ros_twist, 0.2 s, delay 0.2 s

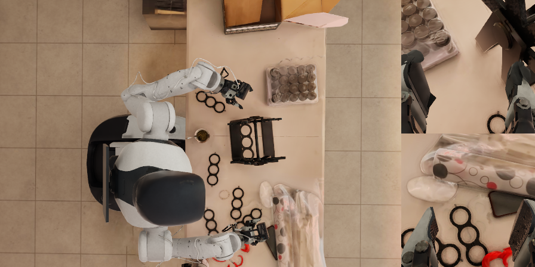R 442 -244 234, 76 18 -62, 27 -96 7, 77. L 358 341 278, 79 -33 -51, -41 -91 -5, 76. Camera 199 180 2010, -2 0 -100, 100 1 -2

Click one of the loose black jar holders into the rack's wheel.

right_twist: {linear: {x: -0.129, y: -0.019, z: -0.083}, angular: {x: -0.46, y: 0.30, z: 0.79}}
right_gripper: {position: 0.067}
left_twist: {linear: {x: -0.011, y: -0.058, z: 0.032}, angular: {x: 0.00, y: -0.38, z: -0.93}}
left_gripper: {position: 0.057}
